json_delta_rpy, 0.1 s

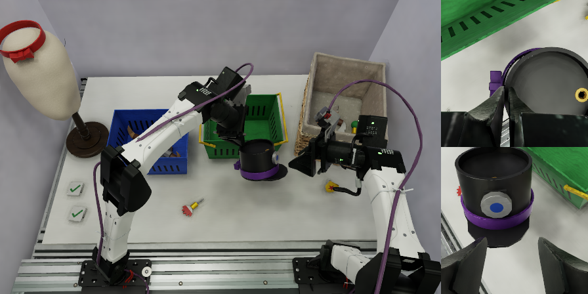R 254 -210 219, 45 78 -42, 73 -60 -33, 54. L 327 -61 194, 24 -48 -84, -36 -85 39, 5. Camera -162 3 941, 53 0 -85, -1 -100 0

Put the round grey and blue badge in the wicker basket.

{"right": {"position": {"x": 0.7, "y": 2.3, "z": -1.4}, "rotation": {"roll": 0.2, "pitch": -0.1, "yaw": 0.2}, "grip": 0.57}, "left": {"grip": 0.00}}
